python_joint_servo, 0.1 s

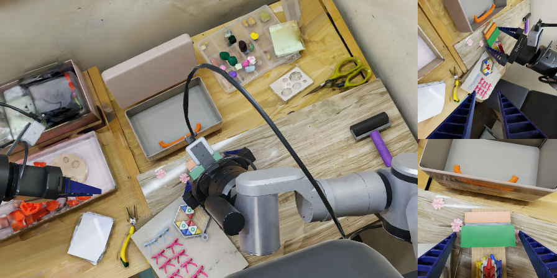R joints -37 -30 62 -121 -12 86 -30, 324 -27 20, 50 18 -85, 34 -94 0, 101. L joints -43 63 -32 -75 120 92 95, 329 196 161, -23 -73 -64, -20 -61 77, 36. Camera 181 19 957, 21 -7 -97, -32 -95 0
right.servo_j([-0.643, -0.531, 1.084, -2.103, -0.205, 1.508, -0.525])
right.gripper.move(0.101)
left.servo_j([-0.759, 1.103, -0.559, -1.309, 2.087, 1.603, 1.664])
left.gripper.move(0.036)

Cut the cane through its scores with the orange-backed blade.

right.gripper.move(0.084)
left.gripper.move(0.035)
